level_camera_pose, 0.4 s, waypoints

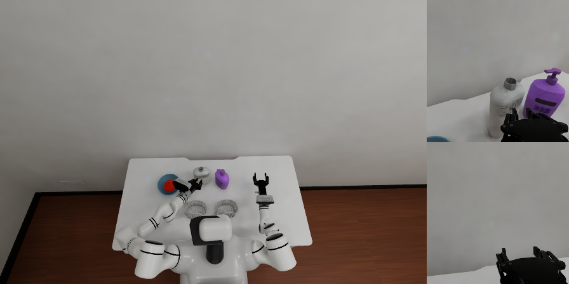R 309 1325 604, 0 -2 100, 100 4 0, 62. L -82 1299 551, 42 52 74, 89 -10 -44, 24. Camera 1464, 0 84 54, 100 -1 0
R577831401500498600600504500062 L480825388542552574589490456024

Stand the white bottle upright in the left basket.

L476814394555533577581499442048
